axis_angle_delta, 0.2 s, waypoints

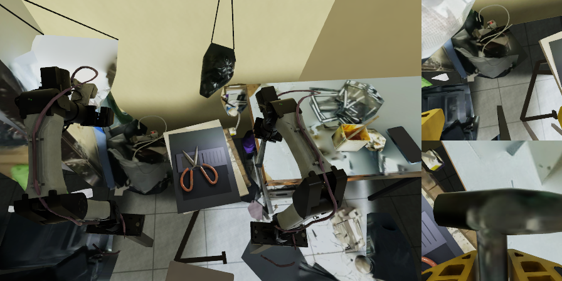R 311 -236 189, 25 -6 -97, -24 -97 0, 21. L 277 355 301, 46 -1 -89, -1 -100 1, 94. Camera -159 -50 947, 50 2 -86, 6 -100 1

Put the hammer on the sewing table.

right position: 4.2 -3.8 -3.0; rotation: 0.05 -0.09 0.99 20.0; gripper: 0.0
left position: 0.0 0.0 0.0
